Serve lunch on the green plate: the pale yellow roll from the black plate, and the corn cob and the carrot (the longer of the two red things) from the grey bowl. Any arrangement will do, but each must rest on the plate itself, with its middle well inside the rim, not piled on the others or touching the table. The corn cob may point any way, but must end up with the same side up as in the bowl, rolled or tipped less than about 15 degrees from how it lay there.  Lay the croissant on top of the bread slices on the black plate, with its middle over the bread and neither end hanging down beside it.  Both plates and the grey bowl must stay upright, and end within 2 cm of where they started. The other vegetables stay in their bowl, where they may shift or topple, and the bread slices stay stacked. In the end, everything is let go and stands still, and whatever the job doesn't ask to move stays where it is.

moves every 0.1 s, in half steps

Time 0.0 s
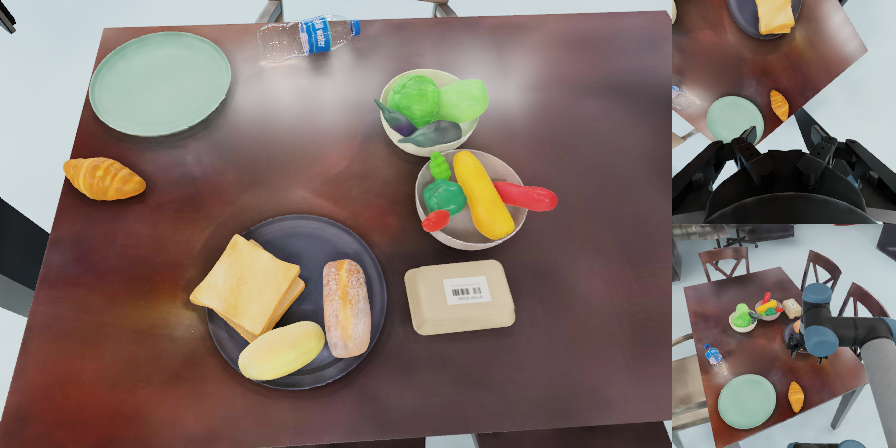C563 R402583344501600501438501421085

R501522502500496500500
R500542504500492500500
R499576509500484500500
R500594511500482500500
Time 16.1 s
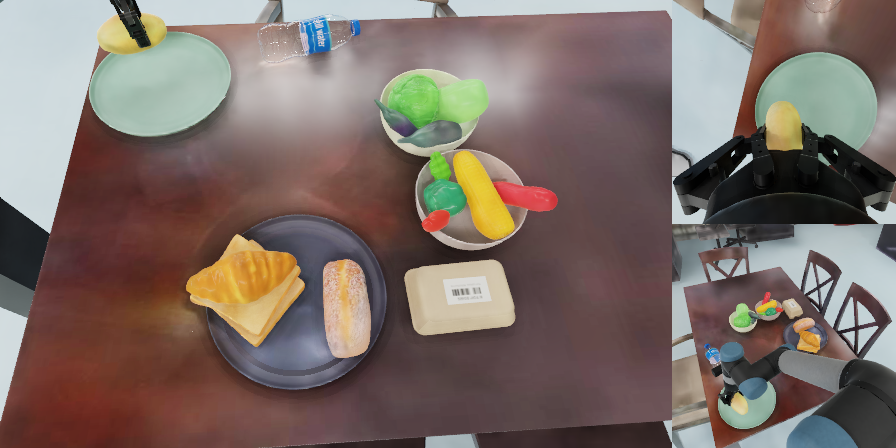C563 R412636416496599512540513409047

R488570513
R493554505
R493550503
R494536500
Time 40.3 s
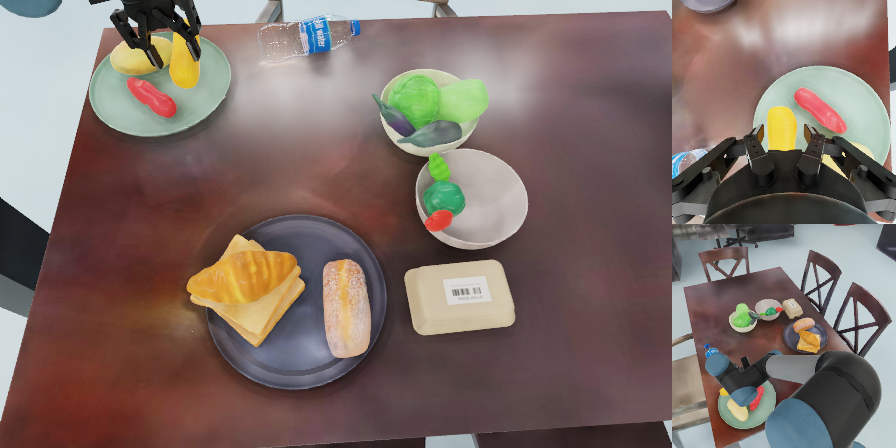C563 R430637402521595475402520494063

R476408509
R471390503
R466384496
R470398494
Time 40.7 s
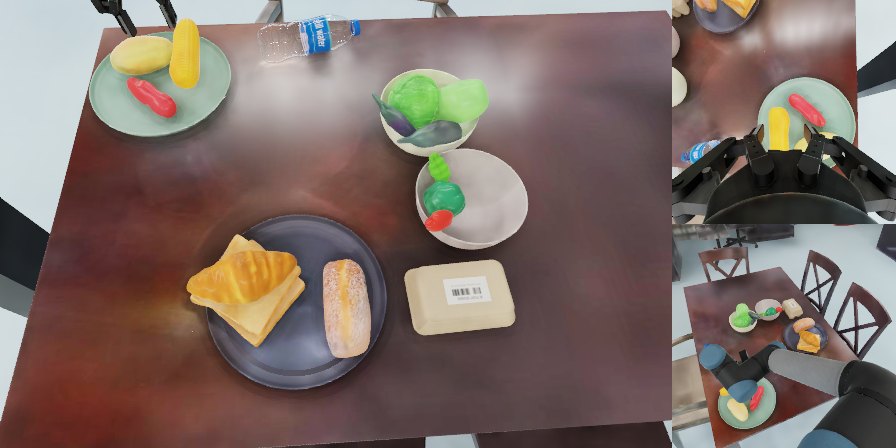C563 R424620402521595475402520494063

R476416494
R489452498
R496474500
R501492502
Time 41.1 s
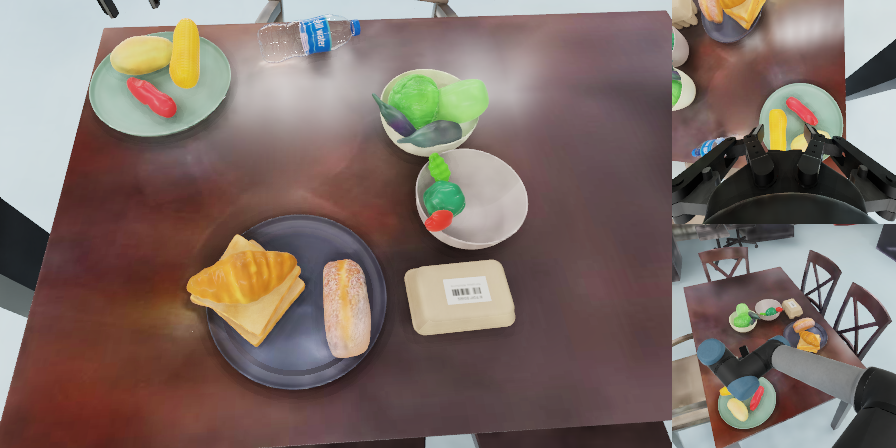C563 R422612401521595475402520494063

R503492501
R503492501
R503494501
R500498500
hold
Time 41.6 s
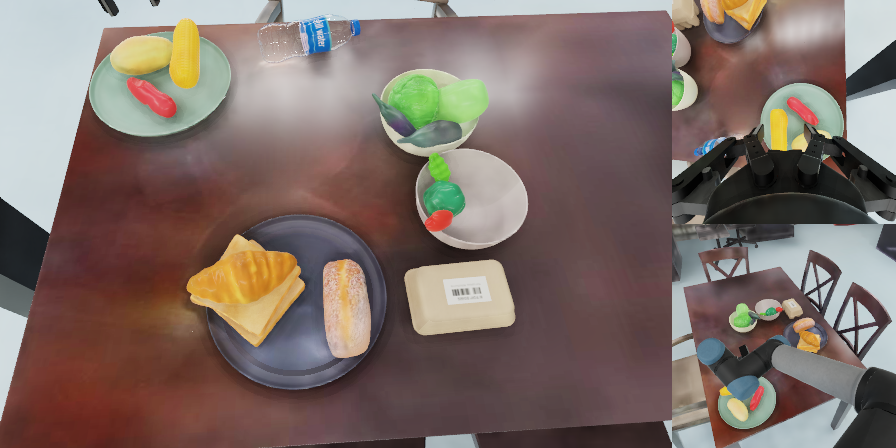C563 R422611402522595476402521494063

hold
hold
hold
hold
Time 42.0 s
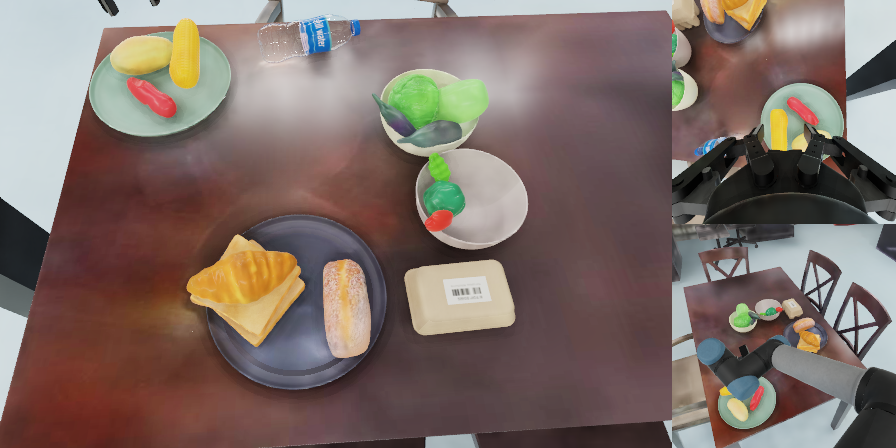C563 R422611402522595476402521494063

hold
hold
hold
hold
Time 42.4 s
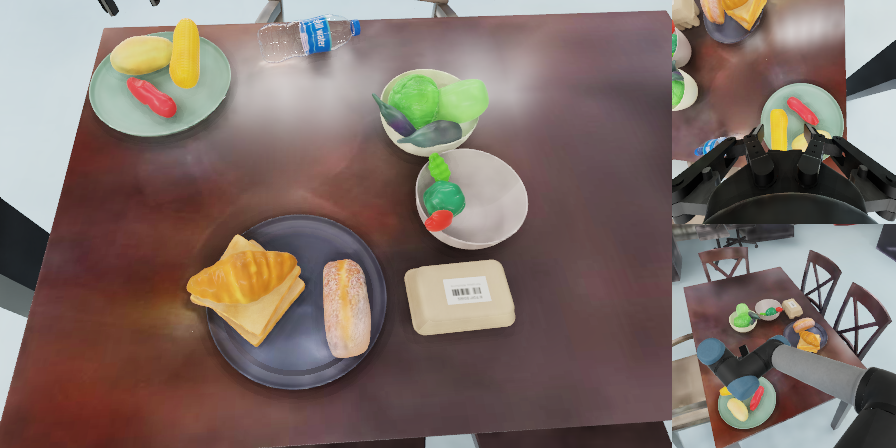C563 R422611402522595476402521494063

hold
hold
hold
